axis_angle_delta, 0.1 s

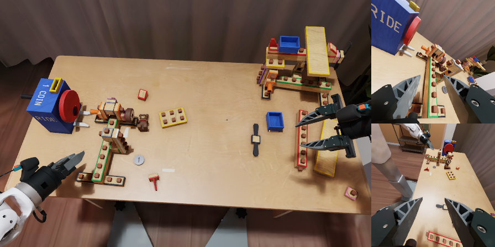R 388 -316 272, 2 71 -70, 99 6 10, 49. L 350 304 109, 83 -36 -41, -4 -79 62, 48. Camera 105 -46 829, 47 3 -88, 7 -100 0

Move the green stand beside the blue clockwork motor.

right position: 0.0 0.0 0.0; rotation: -0.94 0.35 -0.01 0.1; gripper: 5.0
left position: -2.1 -1.0 -1.0; rotation: 0.69 -0.59 0.42 7.6; gripper: 4.9
